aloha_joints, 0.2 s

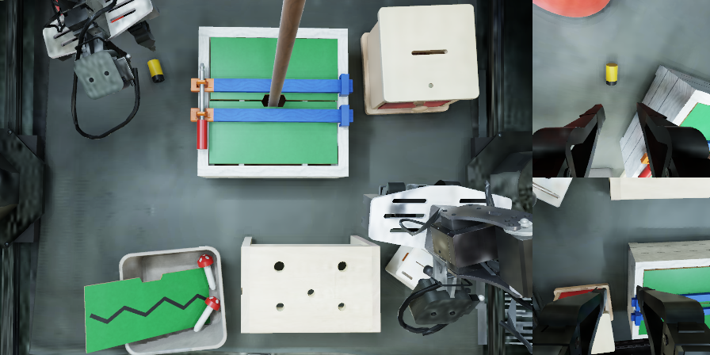R joints 10 -16 21 -11 81 -76, -4 -178 211, 18 8 -98, 1 100 9, 30. L joints 43 -1 25 -16 61 120, 207 182 114, -12 -23 -96, 35 -92 18, 35. Camera -2 3 701, 3 -3 -100, 0 -100 3
[0.751, -0.017, 0.432, -0.286, 1.058, 2.089, 0.55, 0.168, -0.278, 0.366, -0.199, 1.407, -1.332, 0.47]

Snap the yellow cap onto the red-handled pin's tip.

[0.785, 0.018, 0.454, -0.319, 1.047, 2.120, 0.57, 0.168, -0.278, 0.366, -0.199, 1.407, -1.332, 0.47]
